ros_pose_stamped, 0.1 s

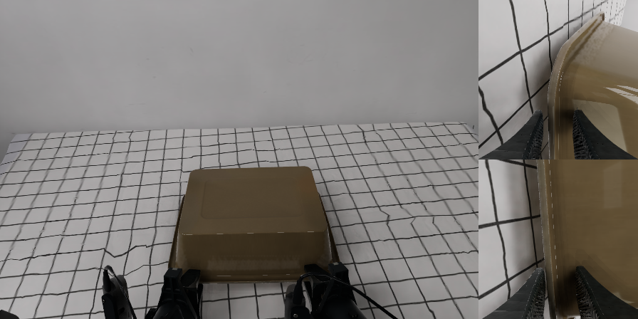R 209 -96 51, 85 23 -48, 50 0 87, 22. L 208 101 46, 85 -18 -50, 51 0 86, 22. Camera 13 11 546, 69 2 -73, -1 -100 -3
right_pose: {position: {x: 0.2087, y: -0.0957, z: 0.0505}, orientation: {x: 0.567, y: 0.647, z: 0.424, w: 0.281}}
right_gripper: {position: 0.0222}
left_pose: {position: {x: 0.2079, y: 0.1012, z: 0.0456}, orientation: {x: 0.642, y: 0.580, z: 0.293, w: 0.407}}
left_gripper: {position: 0.0219}

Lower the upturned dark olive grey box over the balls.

right_pose: {position: {x: 0.2070, y: -0.0982, z: 0.0452}, orientation: {x: 0.576, y: 0.648, z: 0.413, w: 0.277}}
right_gripper: {position: 0.0207}
left_pose: {position: {x: 0.2070, y: 0.0983, z: 0.0446}, orientation: {x: 0.645, y: 0.579, z: 0.290, w: 0.406}}
left_gripper: {position: 0.0207}
